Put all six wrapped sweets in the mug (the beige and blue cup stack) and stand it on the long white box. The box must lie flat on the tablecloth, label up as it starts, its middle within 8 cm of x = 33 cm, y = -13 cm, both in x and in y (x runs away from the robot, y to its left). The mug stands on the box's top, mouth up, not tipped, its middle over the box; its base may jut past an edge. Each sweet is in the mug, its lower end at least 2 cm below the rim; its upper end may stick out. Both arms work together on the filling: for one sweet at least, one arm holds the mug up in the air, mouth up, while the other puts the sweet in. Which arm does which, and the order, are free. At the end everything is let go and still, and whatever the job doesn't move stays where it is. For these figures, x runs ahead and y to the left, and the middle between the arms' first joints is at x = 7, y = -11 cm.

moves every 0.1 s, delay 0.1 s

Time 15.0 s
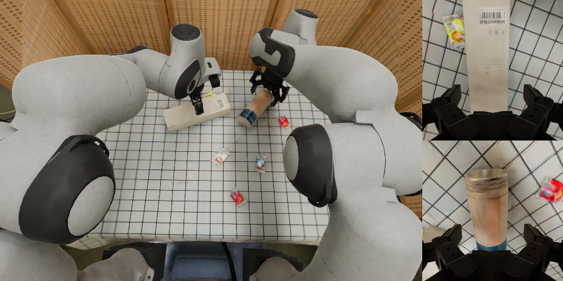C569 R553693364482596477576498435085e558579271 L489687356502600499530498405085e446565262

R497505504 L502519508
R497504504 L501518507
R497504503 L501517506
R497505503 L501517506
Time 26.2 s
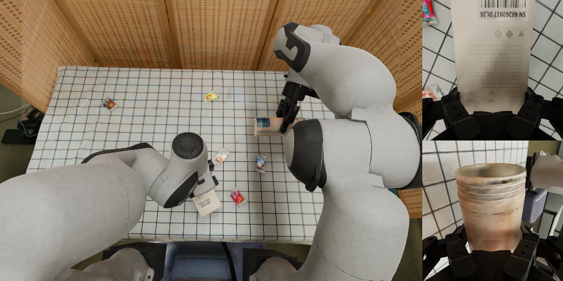C569 R564683327471560425495421439063e562586275 L489700286499600498410498457070e446550229

R509495478481521487490 L496518493502507499490
R508495477480521487490 L498521500502504499490
R507495476480521487490 L499517502
R507495474480521488490 L499513502
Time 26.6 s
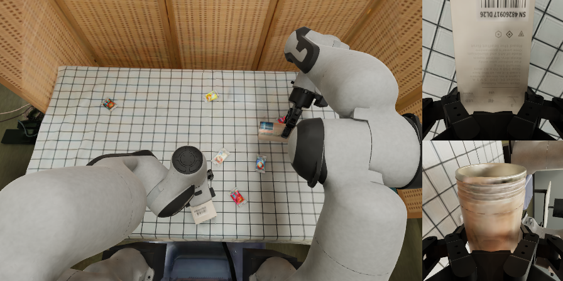C569 R566682320460548422474412460063e565589276 L488705282498600500407498464070e446551232

R506496473480521488490 L500507503
R506495472480521488490 L500503504
R505495471480521487490 L501502504
R505494471479521487490 L501502504
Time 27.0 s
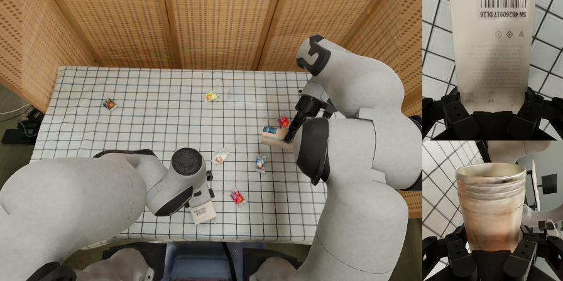C569 R569681313449538422459410483063e567589276 L488707282498600500407498464070e446551234

R504493470479521487490 L501502504
R503492470479521488490 L501502504
R502492470480521488490 L500502503
R502490469480522488490 L500502502
